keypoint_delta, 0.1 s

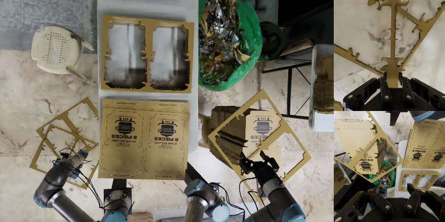R 514 908 -232, -1 87 50, -100 -1 -1, 88. L -541 2025 -533, -8 98 -17, 91 0 -42, 40. Camera 2089, 16 99 -5, 99 -16 0

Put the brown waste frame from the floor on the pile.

L498485501462500518535499484
